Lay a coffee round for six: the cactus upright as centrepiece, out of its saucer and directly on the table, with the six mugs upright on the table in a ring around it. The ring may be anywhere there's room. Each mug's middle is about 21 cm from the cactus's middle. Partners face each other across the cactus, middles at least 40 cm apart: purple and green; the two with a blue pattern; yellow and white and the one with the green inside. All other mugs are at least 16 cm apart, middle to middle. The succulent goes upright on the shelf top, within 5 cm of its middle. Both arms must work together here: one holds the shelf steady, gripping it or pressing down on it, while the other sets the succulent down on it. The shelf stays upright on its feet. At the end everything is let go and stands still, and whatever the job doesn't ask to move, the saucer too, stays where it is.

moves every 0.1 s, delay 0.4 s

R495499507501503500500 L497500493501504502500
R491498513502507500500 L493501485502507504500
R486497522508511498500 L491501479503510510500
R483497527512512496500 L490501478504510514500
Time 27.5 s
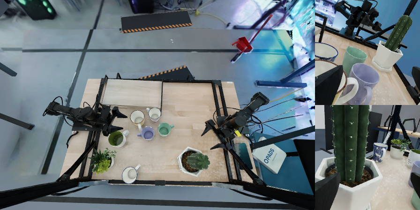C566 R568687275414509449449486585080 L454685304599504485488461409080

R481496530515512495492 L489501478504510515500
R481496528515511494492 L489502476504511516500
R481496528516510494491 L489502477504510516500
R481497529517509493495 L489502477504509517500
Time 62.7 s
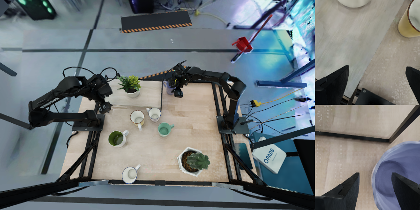C566 R528714375455589502495495600036 L430678336531594517542503409065

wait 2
R504492499 L504503494499505500500
R508484499 L508506487498510499500
R514475496 L510508482498515499493
R518472494 L509509479499518499493
R520478484500501499500 L509508481499518498490
R521485475 L509507483499516498494
R517490475501500498500 L508506487499513499500
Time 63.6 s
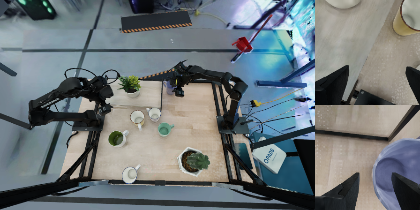C566 R531709375455589502496496600036 L432680331533594512531501405064

R517492475 L508506488500512499494
R518493472501501498500 L509506490500511499494
R520494469 L510506489500512499500
R513495479 L507504493500508499500
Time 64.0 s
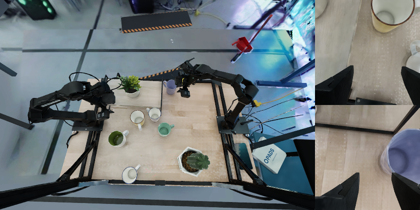C566 R539701367456590502496495600036 L436683324537593503509499400055

R513496479500500499500 L507504493500509499495
R516496473 L510506493500510499495
R519496468500500498500 L512507492500512498500
R513497478 L508505494500509499500
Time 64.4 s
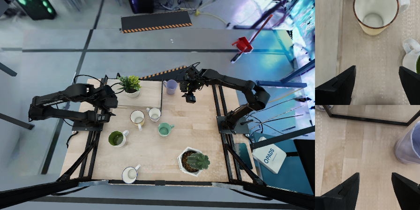C566 R546698356458591504496494600036 L439685321538592497494500400049

R513497478 L508505495500509499500
R516497473500501499500 L512505495501510498500
R519497468499501498500 L514506494501512498500
R513497478 L509504495501509499500
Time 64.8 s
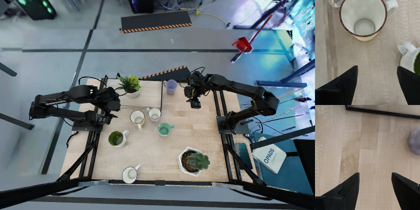C566 R552697346460592504496494600036 L443687318539592492481500402045

R512497478 L509504497501508498500
R515496473499499500500 L512505497502510497500
R519496468498499499500 L515506497502512497500
R513497478 L511504498501509498500
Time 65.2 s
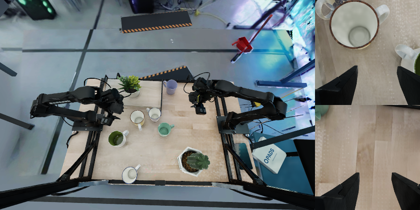C566 R558695335462592503497495600036 L447689316540591487467501406045

R513497478498500500500 L510505497501507499500
R516497473498499499500 L513506496501508498500
R519496467497499499500 L515506495501509498500
R513497478 L510504497501507498500
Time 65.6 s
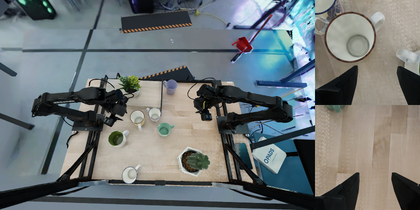C566 R564694325462593502496497600036 L452691315541590484455504411045

R513498478497499500500 L504502499
R516497473496498499500
R519496467495498499500
R512497479497499499500
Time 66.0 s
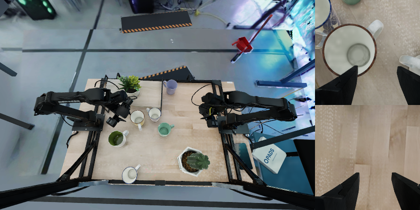C566 R570692314463593499495499600036 L456693313541589480446506416045

R511498481497499499500
R512497479496498499500
R513497478496499499500
R510497483497499500500
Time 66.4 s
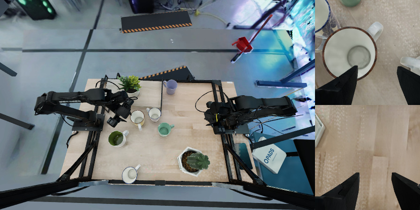C566 R576691304465593493493504600036 L457693314541589480446507416045

R505498491
R504499493498500500500
R505498492498499499500
R505498491
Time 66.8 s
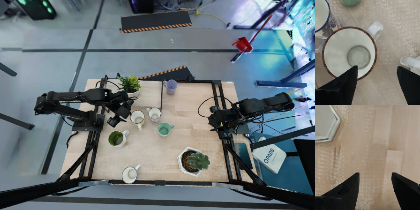C566 R580690296466593488490509599036 L457693314541589480446507416045

R504498493498500500500
R503499494
R503499495499500499500
R502499495
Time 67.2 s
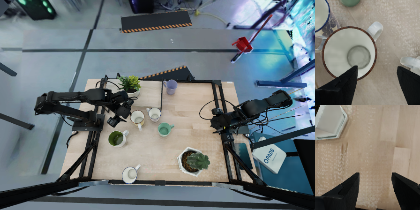C566 R582690293467593486489511599036 L457693314541589480446507416045

R502499496499499500500
R503499496
R502499497
hold
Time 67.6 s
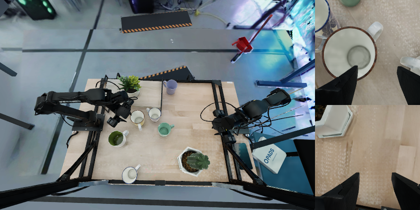C566 R583689291468593485489512599036 L457693314541589480446507416045

hold
hold
hold
hold
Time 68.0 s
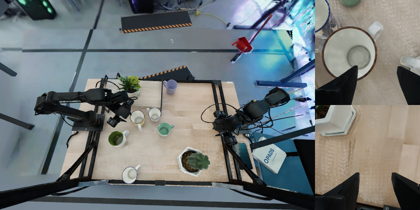C566 R584689289468593484488513598036 L457693314541589480446507416045

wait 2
L504508498
L508516497
L511524495
L513527495
L512526495
L511523495
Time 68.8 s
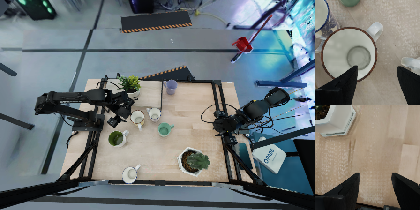C566 R584689289468593484488513598036 L458696313541589480445507417045

L508517496
L506513497
L503506499500499500460
L501502500500500500460
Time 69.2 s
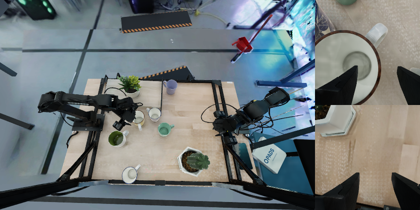C566 R584689289468593484488513598036 L463707311541589480445507417045

L500500501500500500468
L500500500500500500487
L500501500500500501493
L500501500500500501493
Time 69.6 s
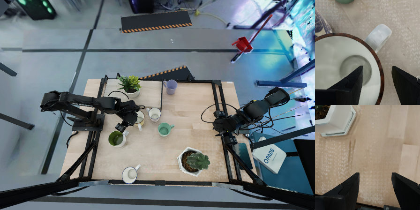C566 R584689289468593484488513598036 L464710310541589480446507416013

L500500500500500500493
L500496500
L500491500
L500483500
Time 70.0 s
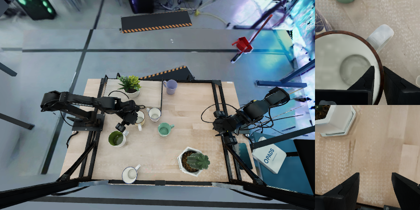C566 R584689289468593484488513598036 L464710310541589481446507416008

L500478500
L501475500
L501476500
L501485500
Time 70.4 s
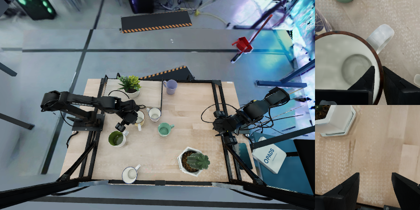C566 R584689289468593484488513598036 L464707310540590480446506416007

L502493500
L501498500
L501498500
L501498501
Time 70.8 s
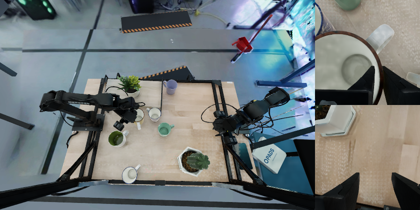C566 R584689289468593484488513598036 L464699310540590480445506416007

L501498500
L501488500
L502478500
L507464497
L511457494
L522458489
L530463485
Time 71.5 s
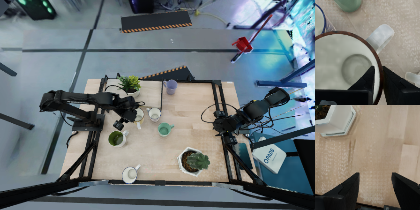C566 R584689289468593484488513598036 L464695310540590480445506416007

L534477483
L534487484
L534493485
L522494491
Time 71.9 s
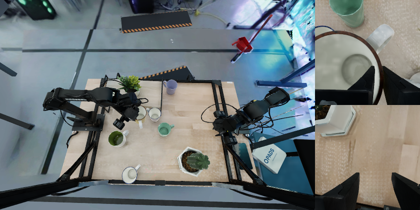C566 R584689289468593484488513598036 L472680306540590480445506417007

L524494494
L531495496
L537493495
L524495497
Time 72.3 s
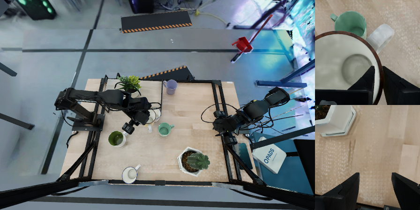C566 R584689289468593484488513598036 L485678300540590480445506417007

L524494503500499498494
L530494507500499497494
L537492510499500497494
L525494507
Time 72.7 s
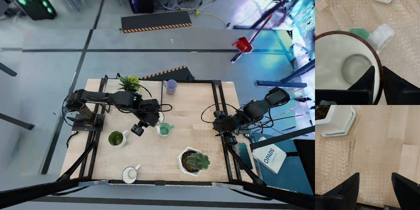C566 R584689289468593484488513598036 L496677298540590481445506417007

L522494511500500497494
L526494516501500496494
L530493520500500495494
L528500521500500496494
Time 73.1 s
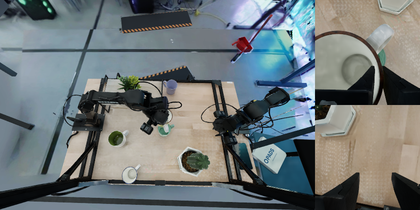C566 R584689289468593484488513598036 L508676301541589480446506416007

L526508521500500497494
L518508515
L513515510
L512523509500500500494
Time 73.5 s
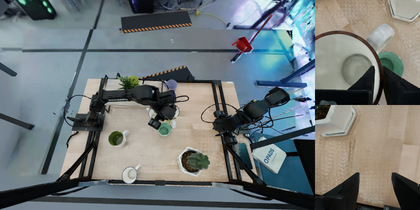C566 R584689289468593484488513598036 L519676308545587480446509416007

L512530510
L508532508500500502494
L506532505500500502494
L504529502500500502494
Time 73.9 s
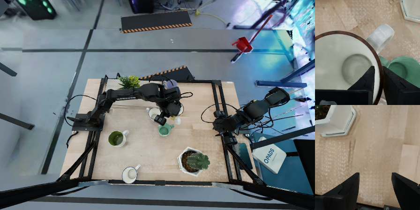C566 R584689289468593484488513598036 L525684313545587480446509416007

L503526502500500502494
L502522501
L501518501500500501494
L501512501
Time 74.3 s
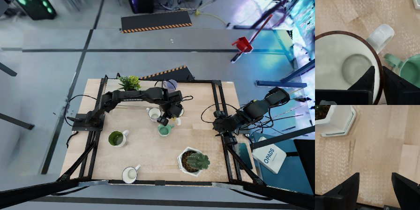C566 R584689289468593484488513598036 L527698316542589480446506416007

L501508501
L501507501
L501507500
L501504500
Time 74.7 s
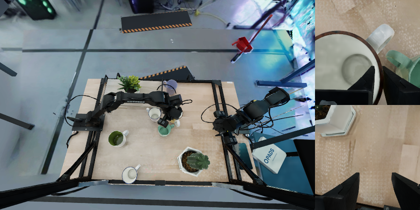C566 R584689289468593484488513598036 L527706316539590480446505416007

L501503500
L500504500
L500505500
L500506500
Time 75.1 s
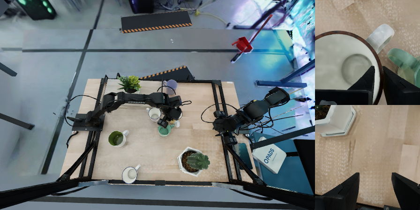C566 R584689289468593484488513598036 L527709316540589480446506416007

L499508500
L499507500
L499505501500500502529
L499504501500500502529
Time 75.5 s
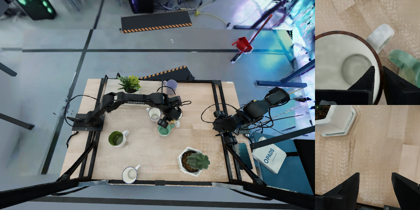C566 R584689289468593484488513598036 L527709316542589480446507416007

L499504501500500501523
L500499500500500500506
hold
hold
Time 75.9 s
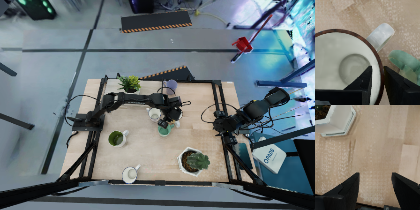C566 R584689289468593484488513598036 L527712316539590480446505416030

hold
hold
hold
hold
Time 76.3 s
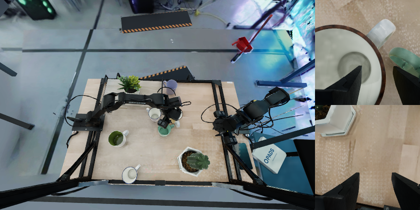C566 R584689289468593484488513598036 L527712316540590480446505416035

hold
L497493502
L494486503
L489476506
L485469506
L488476504
L487478501501499500500
L482475498502499500500
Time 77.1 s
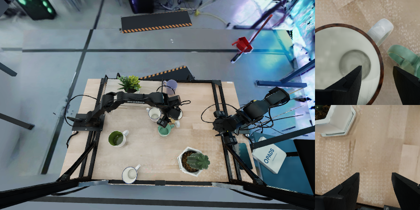C566 R584689289468593484488513598036 L525707317539590480446505416035

L485480498
L484489488
L479493478500500501500
R494500501 L476494472500501502500
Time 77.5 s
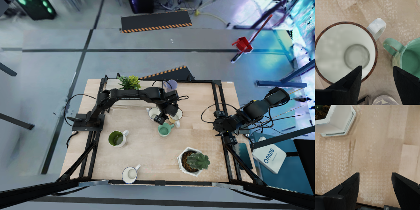C566 R584689289468593484488513598036 L519696318540590482446507416035

R489501501501499500500 L476496472
R486502501502499500500 L477497473
R481502501504496500500 L476497473499500501500
R475502502505493500500 L475497473
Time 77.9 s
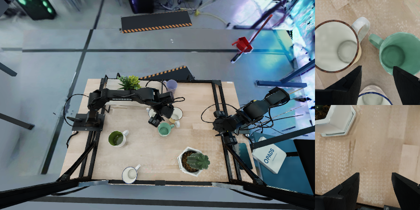C566 R584689290468593484489513599036 L512691311539590482446507416035

R472502503505491500500 L474498473499500502500
R482501501503495500500 L484498484
R479501502504494500500 L483498485
R470503502505491500500 L478498481499500501500
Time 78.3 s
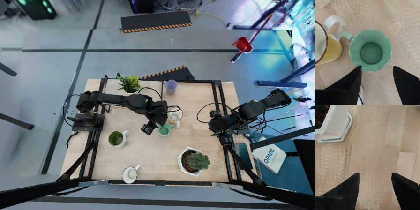C566 R576690290468594487484508598036 L502690300538591481445505417035

R463503503505489499500 L472498475
R476502502503493499500 L483498485
R476501502503493500505 L482498486499501501500
R470503502504490499505 L475498483
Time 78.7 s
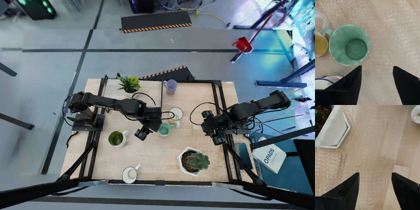C566 R566691291470595489473503596036 L494689292537591481445505417035

R463503503504488499500 L469498478
R476502502502492499500 L481498486
R476501502502492500500 L480498489499500501500
R470502502503490499500 L473498487
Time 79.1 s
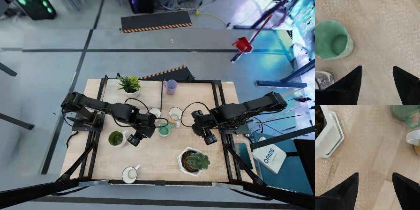C566 R554692292473596490462499592040 L485688285535591479444503417035

R463503503504488499500 L466497482499501502500
R477502502502493499500 L479498489
R480502502501493499500 L480500490499500501500
R475502502501492499500 L473502487498501501500
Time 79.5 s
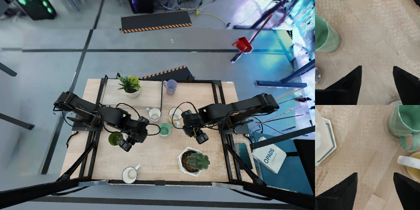C566 R543693293475596490450497587041 L475686279534591478443501418035

R470502502502490499500 L467502483
R474502502502492499500 L470504485498501502500
R479502501501494499500 L475506486
R483502501501496500500 L481505489
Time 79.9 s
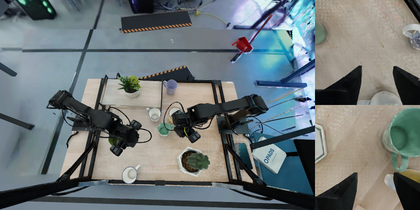C566 R532694294478597489440495580041 L464686274533592477443500418035

R487501501 L485504492499500501500
R493501501 L488504493
R498500500 L491505494499501501500
L492504495
